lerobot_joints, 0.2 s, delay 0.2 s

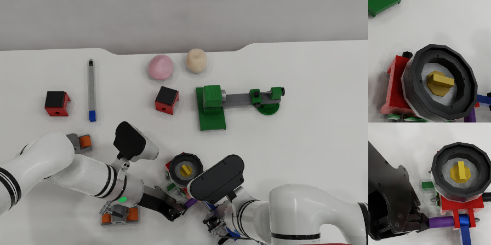R joints 40 109 -156 -93 22 65 57, 267 -37 35, 28 20 -94, 57 -82 0, 10. L joints -38 -105 137 46 72 50 -130, 277 33 28, -8 -64 -76, -72 -49 49, 0. Camera 95 37 796, 45 -2 -90, -5 -100 0
{"right_j1.pos": 39.9, "right_j2.pos": 109.1, "right_j3.pos": -156.4, "right_j4.pos": -92.8, "right_j5.pos": 21.9, "right_j6.pos": 65.2, "right_j7.pos": 57.1, "right_grip.pos": 16, "left_j1.pos": -38.2, "left_j2.pos": -104.8, "left_j3.pos": 137.3, "left_j4.pos": 45.6, "left_j5.pos": 71.6, "left_j6.pos": 50.5, "left_j7.pos": -129.8, "left_grip.pos": 0}

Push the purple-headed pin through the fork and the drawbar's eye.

{"right_j1.pos": 39.9, "right_j2.pos": 109.1, "right_j3.pos": -156.4, "right_j4.pos": -92.8, "right_j5.pos": 21.9, "right_j6.pos": 65.2, "right_j7.pos": 57.1, "right_grip.pos": 0, "left_j1.pos": -33.6, "left_j2.pos": -96.8, "left_j3.pos": 137.5, "left_j4.pos": 56.3, "left_j5.pos": 71.8, "left_j6.pos": 51.5, "left_j7.pos": -132.4, "left_grip.pos": 0}
